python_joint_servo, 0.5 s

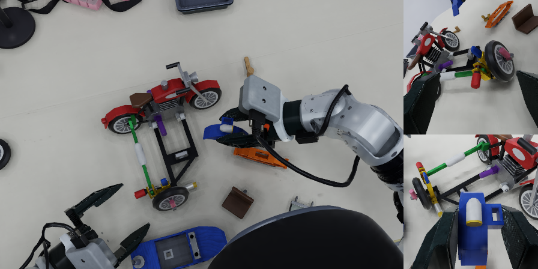R joints -31 -44 13 -25 40 59 37, 277 -43 108, 30 79 -53, 90 -41 -11, 34. L joints 1 73 -36 6 -14 -57 -13, 203 130 79, 43 -88 -20, -80 -27 -53, 74. Camera 76 54 684, 33 -10 -94, -28 -96 0
right.servo_j([-0.541, -0.768, 0.234, -0.442, 0.693, 1.035, 0.639])
right.gripper.move(0.034)
left.servo_j([0.018, 1.273, -0.624, 0.098, -0.247, -1.003, -0.233])
left.gripper.move(0.074)

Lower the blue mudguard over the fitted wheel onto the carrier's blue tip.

right.servo_j([-0.699, -0.614, 0.435, -0.421, 0.692, 1.079, 0.633])
right.gripper.move(0.023)
